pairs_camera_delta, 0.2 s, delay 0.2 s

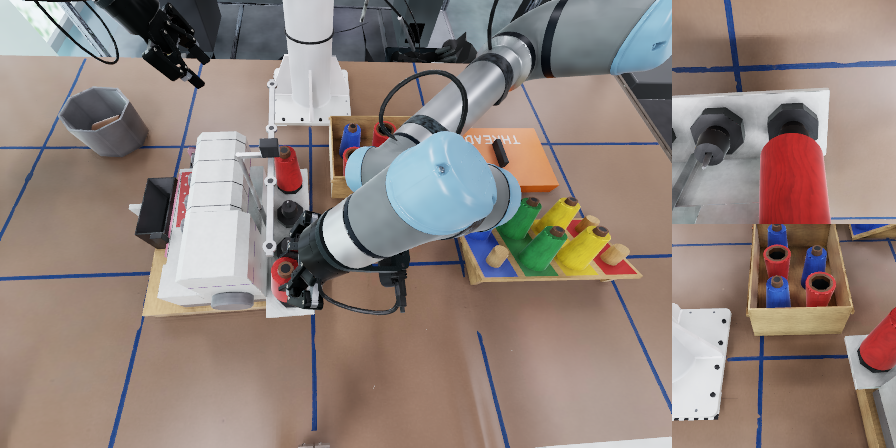R -274 -312 573, 45 35 82, 3 91 -41, 70. L -79 78 448, -54 37 76, 3 91 -42, 49. Camera 705, 5 -42 -91

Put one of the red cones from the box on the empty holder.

R: position x=+0 y=+0 z=+0 rotation rx=+0.0 ry=-0.1 rz=-0.1 grip=+1 | L: position x=+0 y=+15 z=+28 rotation rx=+0.2 ry=+0.0 rz=-0.2 grip=-40
